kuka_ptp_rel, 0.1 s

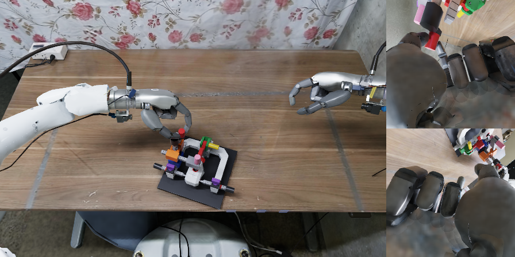R joints -42 -66 -8 -81 26 24 65, 493 -286 263, -31 66 -68, -95 -21 23, 26, tips -51 -136 238, -49 -170 238, -18 -133 140, 0 -134 138, 15 -145 126. L joints -9 50 89 -73 -18 -56 -21, 443 27 213, -49 -48 -72, 69 -72 1, 14, tips -58 152 216, -59 175 217, -27 150 121, -12 153 121, 8 162 108. Camera 32 1 866, 55 -1 -84, -1 -100 0

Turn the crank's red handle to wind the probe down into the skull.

R: GRIP(28.4)
L: PTP_REL {A1 -0.04, A2 -0.34, A3 0.01, A4 0.80, A5 -0.32, A6 -0.48, A7 -0.35}
L: GRIP(0.0)
